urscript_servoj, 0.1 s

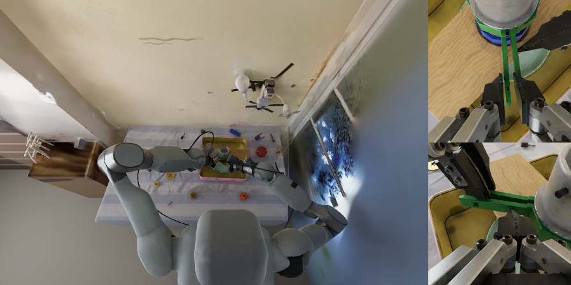R joints -34 40 -20 109 43 -31 -17, 470 6 126, 41 71 -58, 87 -50 0, 0. L joints -60 -66 115 -111 -128 18 -14, 460 44 134, 26 -26 -93, -70 -72 0, 10. Camera 36 25 1293, 43 1 -90, 0 -100 -1
servoj([-0.5933, 0.7055, -0.3483, 1.9017, 0.7512, -0.5462, -0.2924]) # right
rq_move(255) # right
servoj([-1.0386, -1.1586, 2.0135, -1.9410, -2.2414, 0.3091, -0.2484]) # left
rq_move(229) # left

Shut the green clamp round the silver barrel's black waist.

servoj([-1.0503, -1.1558, 2.0128, -1.9456, -2.2474, 0.3175, -0.2484]) # left
rq_move(232) # left
